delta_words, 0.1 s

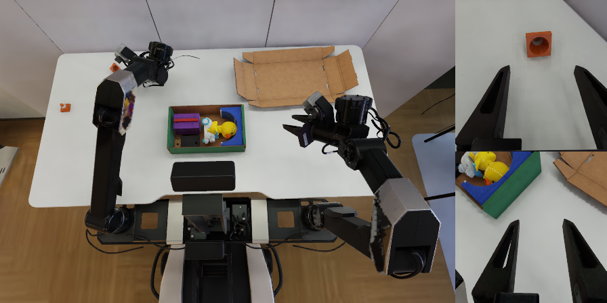R 180 649 300, -61 60 52, 72 13 68, 41. L -371 772 565, -80 42 42, 47 1 88, 60. Camera 820, 0 95 31, 100 0 0

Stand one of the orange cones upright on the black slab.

R close 1 L left 4 down 6 away 4 tipaway 1 ccw 3
